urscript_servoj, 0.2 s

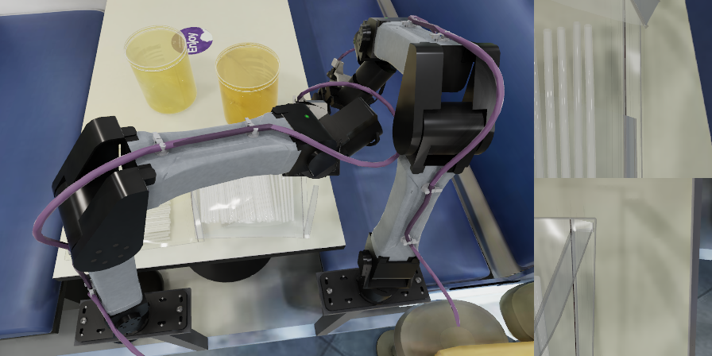R joints -6 109 81 -65 -25 -2, 345 -198 88, 0 43 -91, -8 -90 -42, 65. L joints -67 106 84 -48 -29 -55, 235 -126 139, 57 -10 -82, -13 -99 3, 2. Camera -122 -9 696, 49 -6 -87, -12 -99 0
servoj([-0.1107, 1.9035, 1.4205, -1.1366, -0.4367, -0.0420]) # right
rq_move(76) # right
servoj([-1.1708, 1.8461, 1.4730, -0.8348, -0.5022, -0.9562]) # left
rq_move(249) # left

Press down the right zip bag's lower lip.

servoj([-0.1105, 1.8744, 1.4272, -1.1445, -0.4222, -0.0412]) # right
rq_move(73) # right
servoj([-1.1708, 1.7435, 1.3017, -0.7698, -0.5101, -0.9514]) # left
rq_move(255) # left
